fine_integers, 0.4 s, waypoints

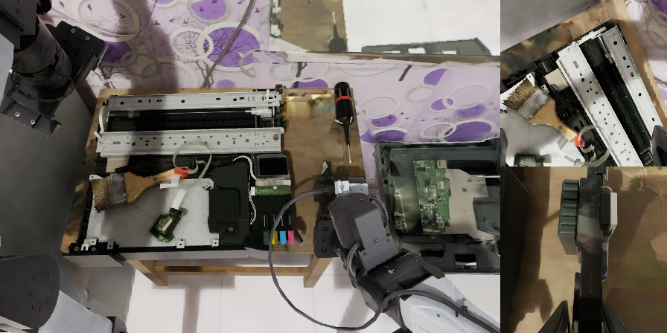R 239 -135 52, 64 16 -75, 8 -99 -14, 21. L 341 268 304, 33 18 -93, 87 -44 22, 96. Camera -6 -5 732, 47 2 -88, 1 -100 -2
23902,-13513,5175,-27987,-427,-10361,2101,34051,26762,30448,25743,16492,5894,9608

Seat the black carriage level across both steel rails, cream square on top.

26432,-7919,18050,-26878,-4834,-14386,0,34046,26763,30454,25718,16514,5891,9596
